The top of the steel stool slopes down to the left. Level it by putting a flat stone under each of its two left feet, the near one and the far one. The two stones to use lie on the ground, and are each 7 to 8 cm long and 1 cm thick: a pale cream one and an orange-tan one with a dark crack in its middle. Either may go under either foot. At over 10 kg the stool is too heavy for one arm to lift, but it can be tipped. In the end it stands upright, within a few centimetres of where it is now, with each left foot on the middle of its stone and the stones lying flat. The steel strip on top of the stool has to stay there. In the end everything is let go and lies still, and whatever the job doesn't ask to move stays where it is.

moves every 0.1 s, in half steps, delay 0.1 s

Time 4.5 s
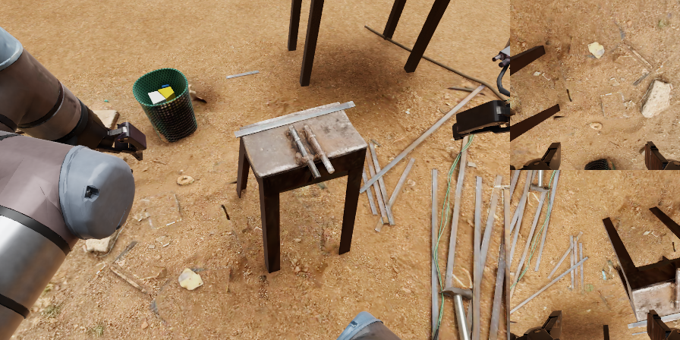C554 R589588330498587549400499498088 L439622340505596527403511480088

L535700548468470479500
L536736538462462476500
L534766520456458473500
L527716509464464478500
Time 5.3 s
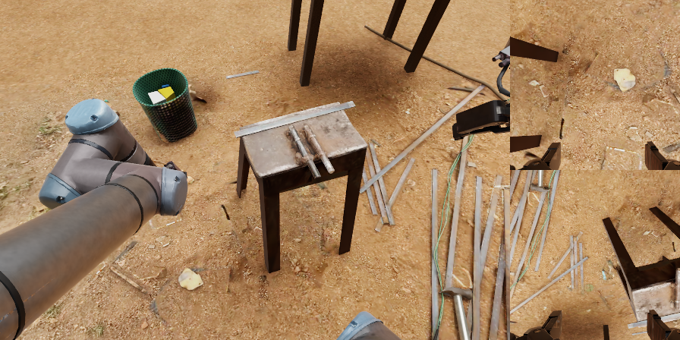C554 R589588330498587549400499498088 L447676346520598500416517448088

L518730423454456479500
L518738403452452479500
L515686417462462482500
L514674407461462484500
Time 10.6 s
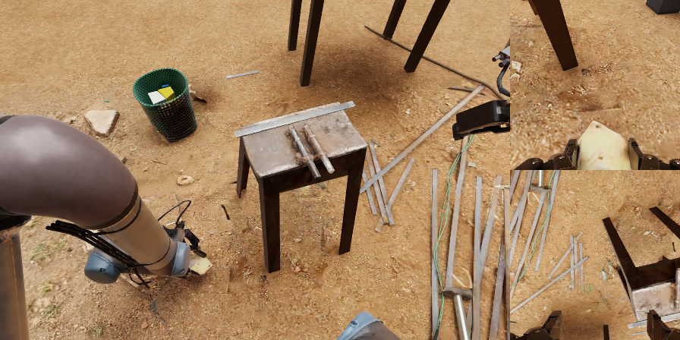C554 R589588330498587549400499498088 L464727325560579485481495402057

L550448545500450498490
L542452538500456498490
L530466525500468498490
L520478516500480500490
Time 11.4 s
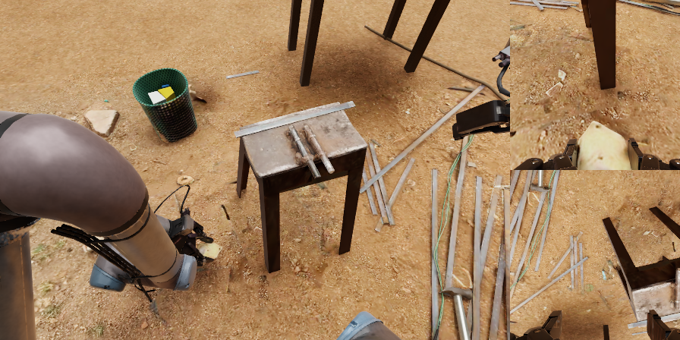C554 R589588330498587549400499498088 L471719332562578502509496400057

hold
hold
hold
hold
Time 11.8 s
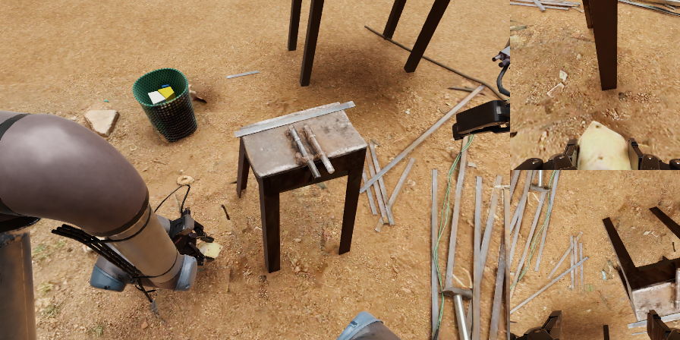C554 R589588330498587549400499498088 L471719332562578503510496401057

hold
L501506514
L504516555500498500490
L509530613502494498490
L510546678504488498490
L512558732504484498490
L513566767506482497490
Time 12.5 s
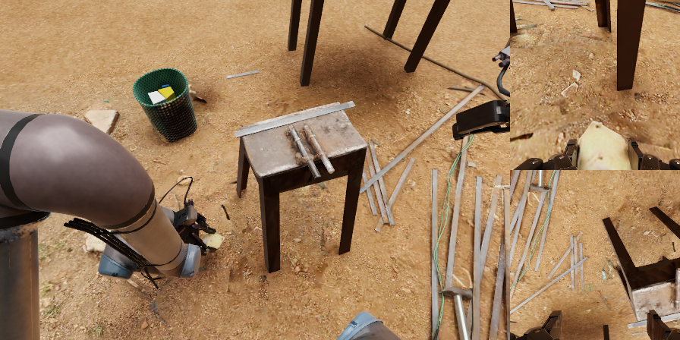C554 R589588330498587549400499498088 L473723347562578505512497401057

L508552714504484498490
L506552716504484496490
L503546703504484496490
L501542691504486496490
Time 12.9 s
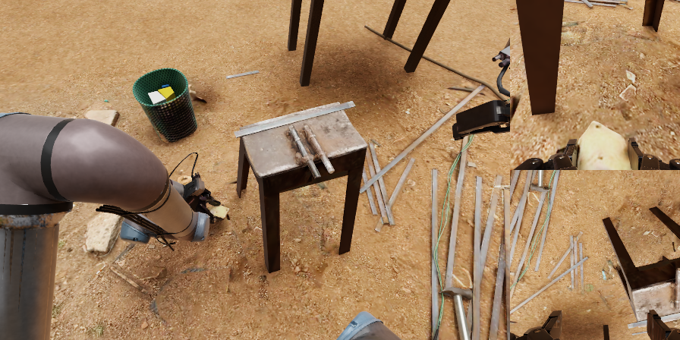C554 R589588330498587549400499498088 L474729372562577510518498402057

L500534655504488498490
L499522606502492498490
L499514564
L499506534
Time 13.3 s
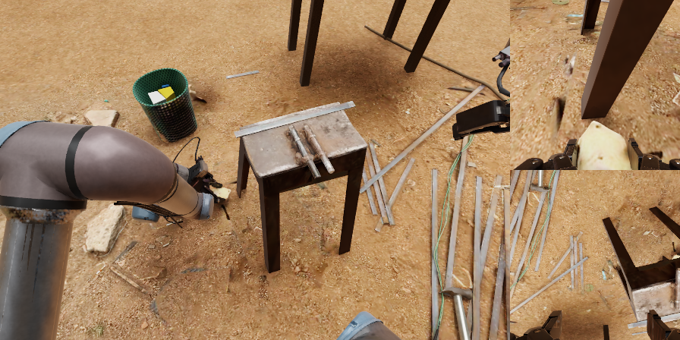C554 R589588330498587549400499498088 L474734392563576515523500403057

L498502516
L499500508
L498500504
hold
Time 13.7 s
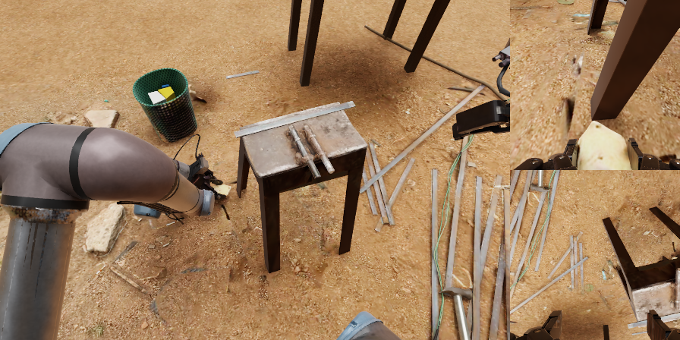C554 R589588330498587549400499498088 L474735394563576515524500403057

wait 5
R496500504498496500500
R487504513496486498500
R469508527493470493500
R447514543487452489500
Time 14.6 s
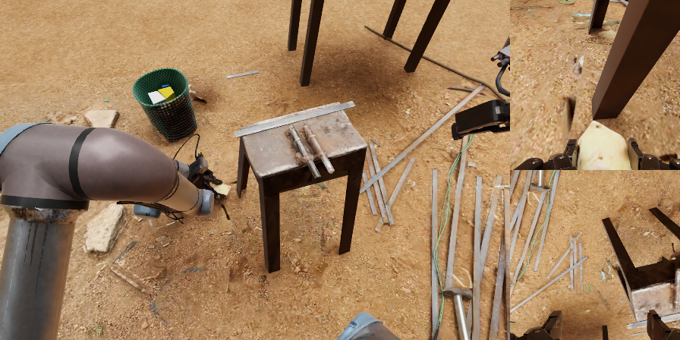C554 R588588331497588548400499496088 L474735394563576515524500403057

R421522560484432484500
R394532578480412480500
R362542590476396475500
R329556597475382471500
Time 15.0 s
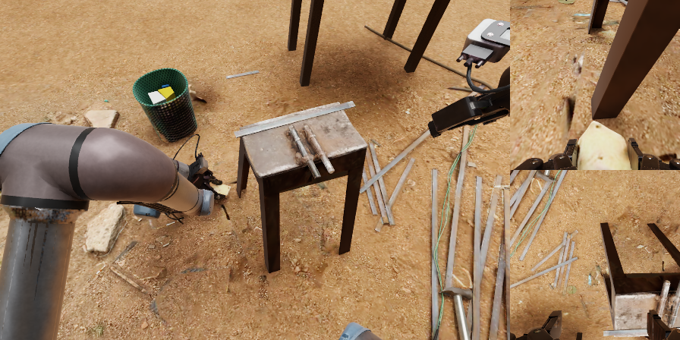C554 R580590337491591541405504470088 L474735394563576515524499403057

R297570600475370467500
R267584593475362465500
R312568569483392474500
R293578555483390474500
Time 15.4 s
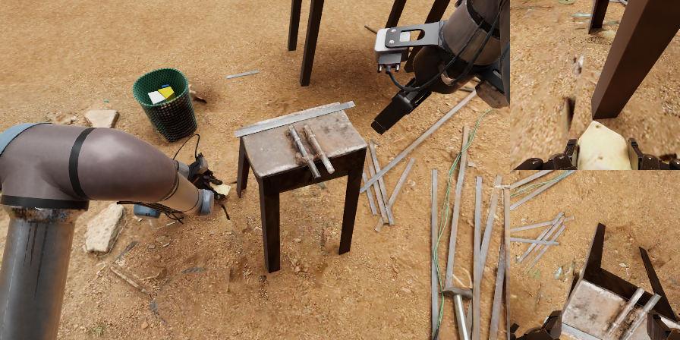C554 R558598349486596524433509426088 L474735394563576515524500403057

R277586542485390472500
R252600527483382470500
R299580516488406477500
R295586503488408477500
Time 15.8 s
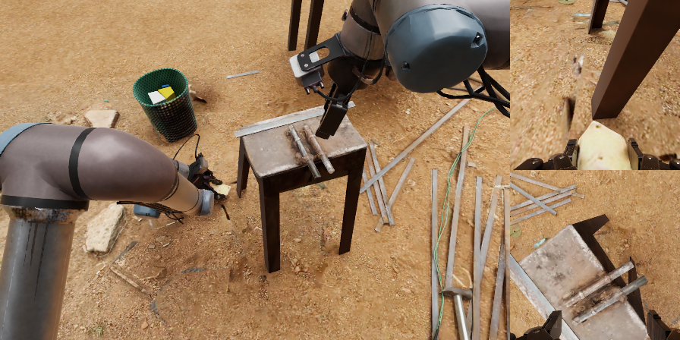C554 R532608355489599511474508404088 L474735394563576515524500403056

R300584490490412479500
R303586480490414481500
R322578474492424483500
R362562474493440485500
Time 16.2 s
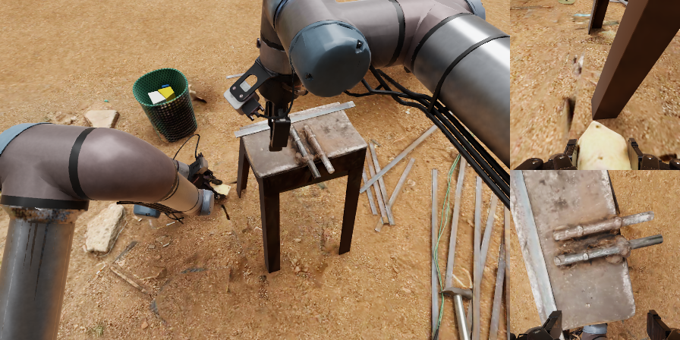C554 R505620354496600502516503401088 L474735394563576515524500403056

R408542480497460490500
R447524489499478494500
R472512495498488498500
R486506499
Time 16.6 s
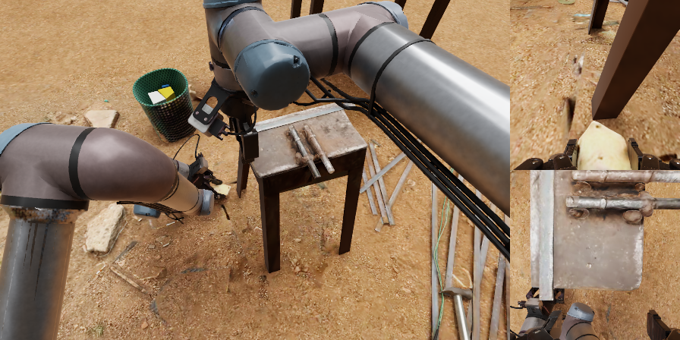C554 R495624351500600500531501405088 L474735394563576515524500403056

R494502499
R496502500
hold
hold
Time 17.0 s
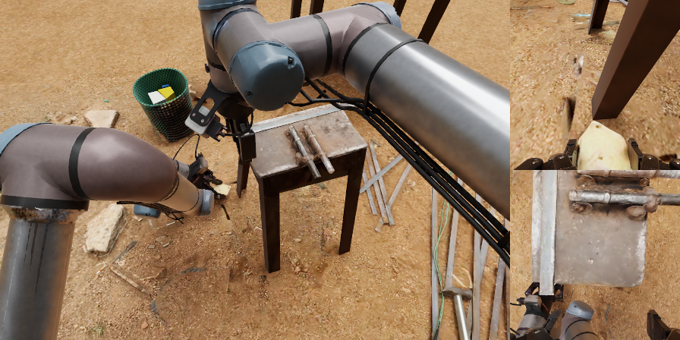C554 R494625351500600500533500406088 L474735394563576515524500403056

hold
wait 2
R502510500500500500460
R504522500500500500460
R506528501500500500460
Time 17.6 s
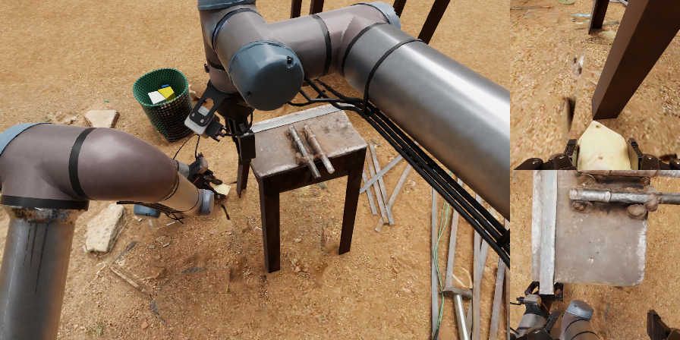C554 R493625351500600500533500406088 L474735394563576515524500403056

R506538501
R508542503500500500460
R508542503500502500460
R508542503500502500460
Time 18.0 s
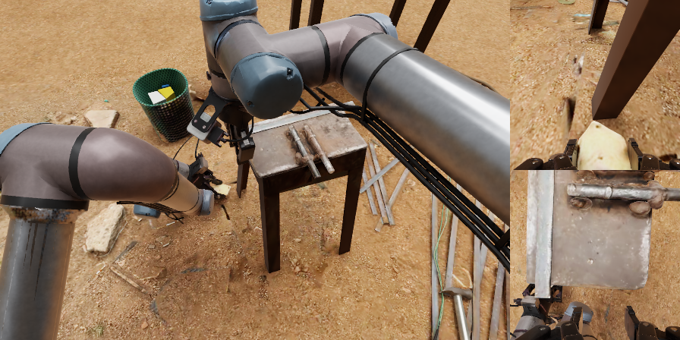C554 R494629351499600500533500406048 L474735394563576515524500403056

R508540503500502500460
R508538503500500498468
R506534503500500498483
R506526503500500498492
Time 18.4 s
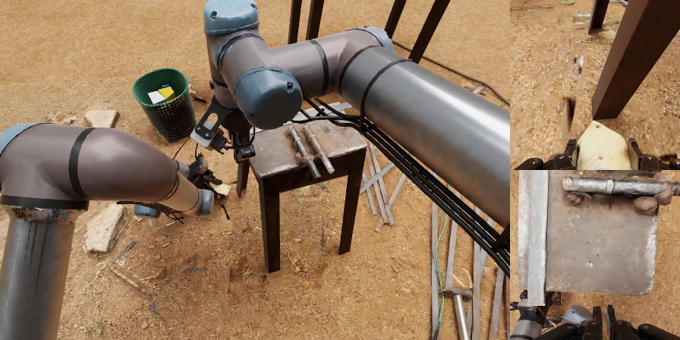C554 R494633352500600500533500406008 L474735394563576515524500403056

R506524503500500500493
R506522501
R506522501
R506522501
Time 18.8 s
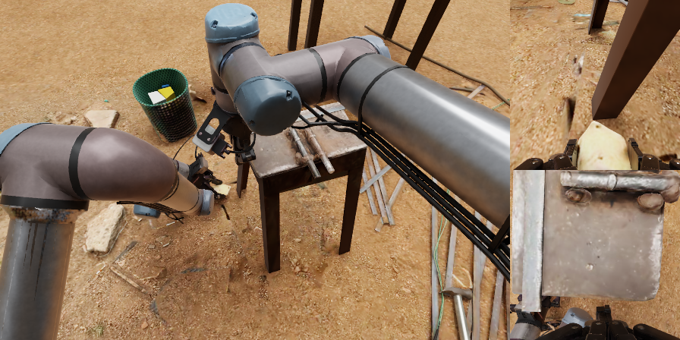C554 R495636352500600500533500406001 L474735394563576515524500403056

R504520502
R504520502
R504518502
R504516500
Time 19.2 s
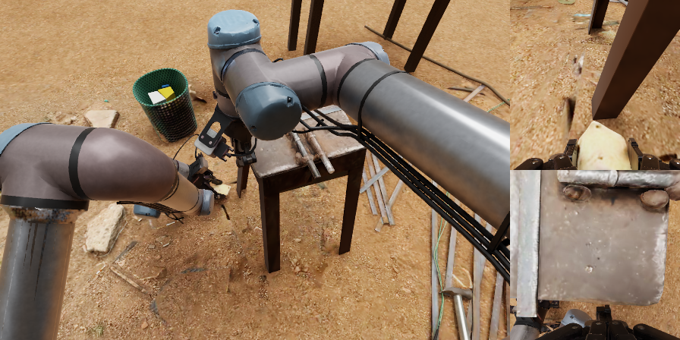C554 R495639352500600500533500406001 L474735394563576515524500403056

R504514500
R504512500
R504512500
R504512502
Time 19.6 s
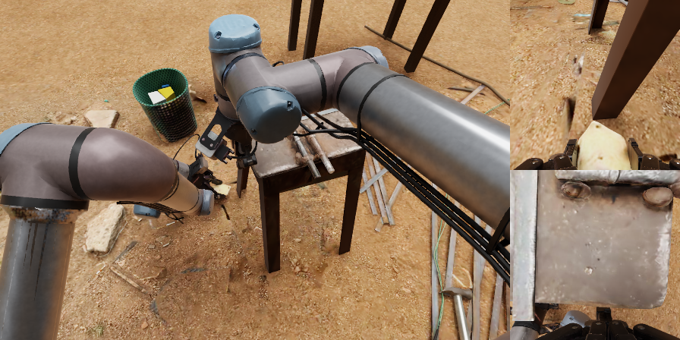C554 R495640352500600500533500406001 L474735394563576515524500403056

R504510502
R504510502
R504510500
R504510500
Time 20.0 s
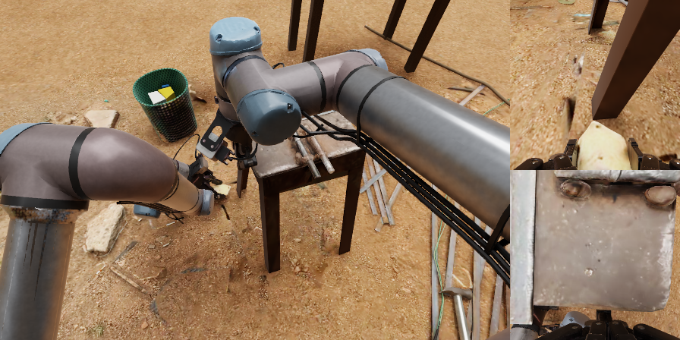C554 R496641352500600500533500406001 L474735394563576515524500403056

R504510500
R504510500
R502510500
R502510500
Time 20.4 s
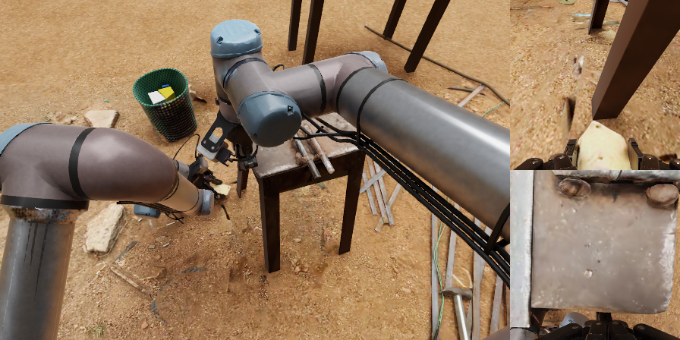C554 R496642352500600500533500406001 L474735394563576515524500403056

R502510500
R502508500
R502506500
R502504500
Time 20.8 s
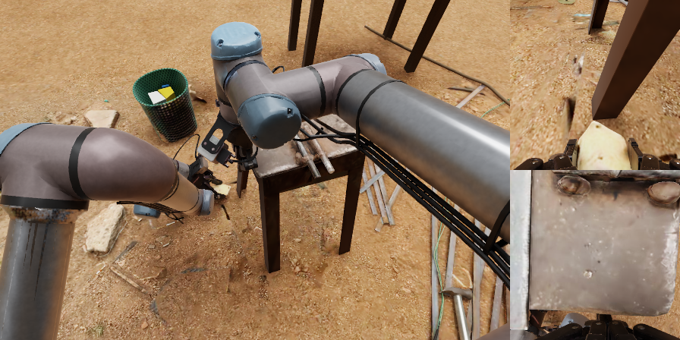C554 R496643352500600500533500406001 L474735394563576515524500403056

R502504500
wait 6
R510502505
R517504508502500498500
R523500508
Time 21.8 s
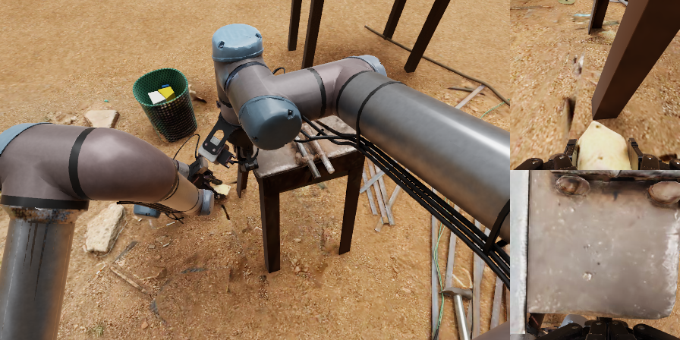C554 R496644352500600500533500406001 L474735394563576515524500403056

R525496509500500500500
R525490509500500502500
R525486509499500506500
R527484509497500506500
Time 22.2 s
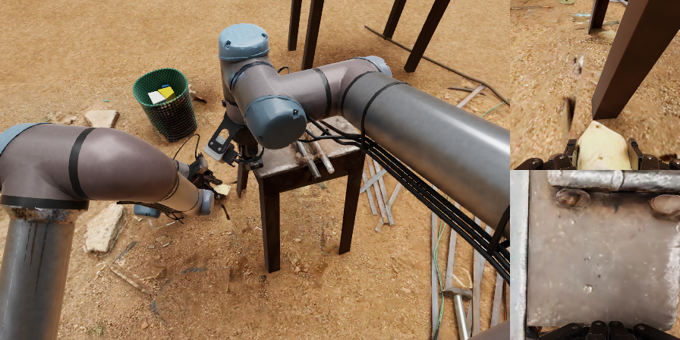C554 R499644353499600500533500406001 L474735394563576515524500403056

R531482509497500508500
R535478510497500508500
R541476512497500508500
R547474515497502508500
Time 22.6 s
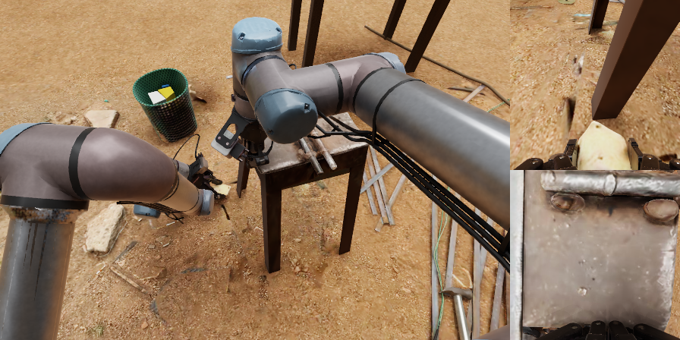C554 R501642354496600499533500406001 L474735394563576515524500403056

R547476515497500508500
R549474515497502508500
R551474517497500510500
R541480514497502506500
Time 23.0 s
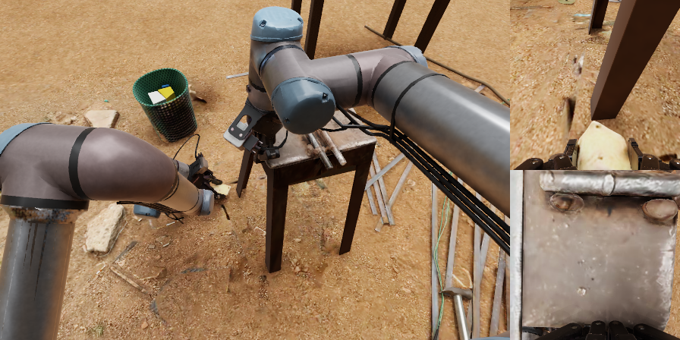C554 R505639356491600498533501406001 L474735394563576515524500403056

R543480514497502506500
R541480514497502506500
R537484512
R537484512497500506500
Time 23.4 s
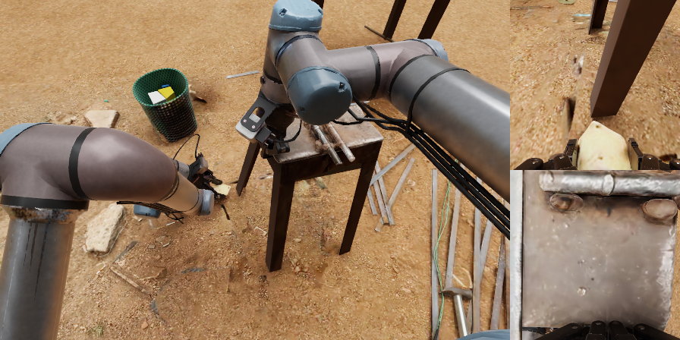C554 R509636357488599497533501406001 L474735394563576515524500403056

R537484512497500506500
R535484512
R535484512498500504500
R535484512498500504500
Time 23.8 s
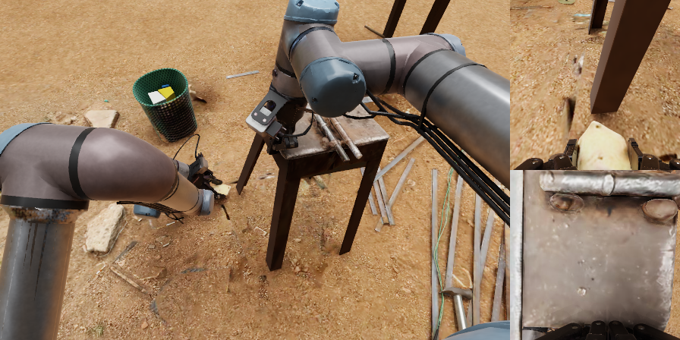C554 R513634358485599495533501406001 L474735394563576515524500403056

R533486511498502504500
R531486509
R527488509498502504500
R525488509
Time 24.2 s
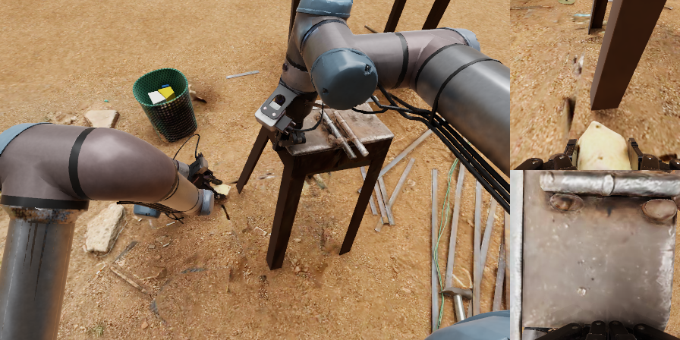C554 R516633359483598494533500406001 L474735394563576515524500403056

R523488508
R523490506498500502500
R521490506
R519490506500500502500
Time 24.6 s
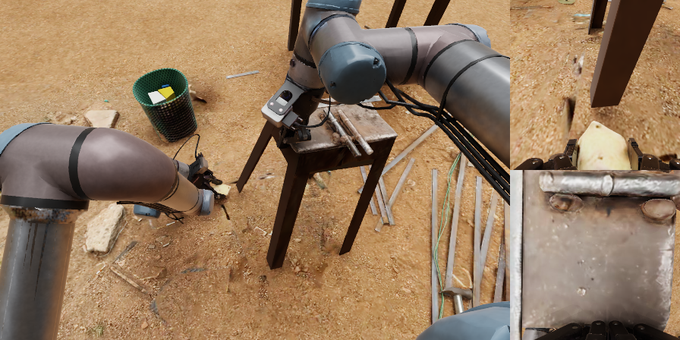C554 R518632360481598494533500406001 L474735394563576515524500403056

R516492506
R516492506
R516492506500500502500
R514494505
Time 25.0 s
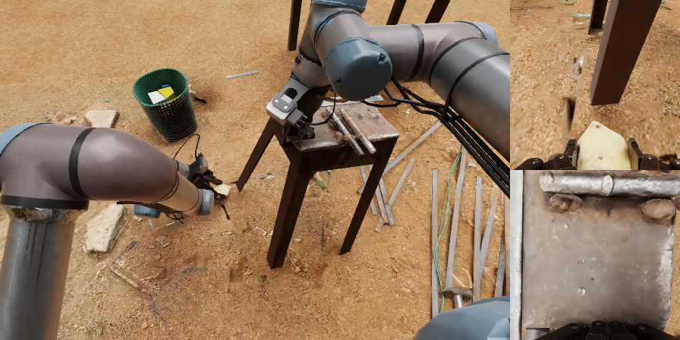C554 R520631360480598493533500406001 L474735394563576515524500403056

R514494505
R514494503
R514494503
R514494503500500502500
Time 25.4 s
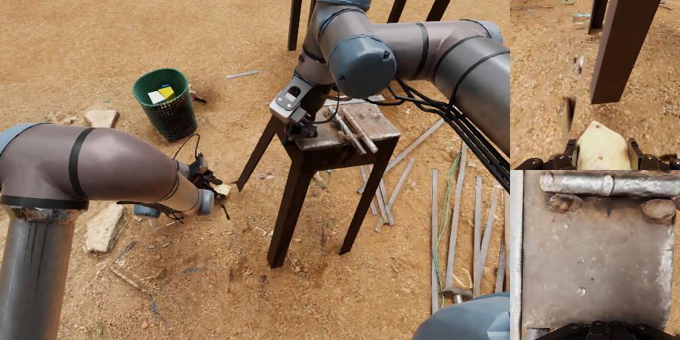C554 R521630361479598493533500406001 L474735394563576515524500403056

R514494503
R512494503
R512494503
R512494503
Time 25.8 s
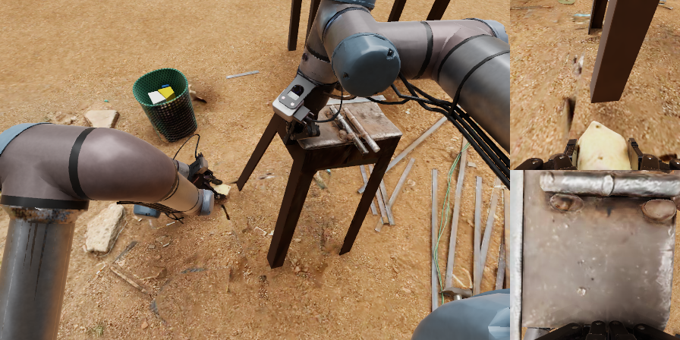C554 R521630361478597493533500406001 L474735394563576515524500403056

R512494503
R512494503
R508496503
R508496503
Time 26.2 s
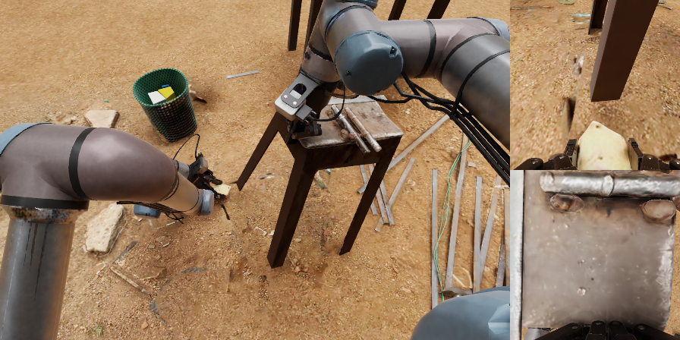C554 R522629361478597493533500406001 L474735394563576515524500403056

R506498503
R500500500
hold
R498500500
R496500500
R494500499
R494500499
R494500499
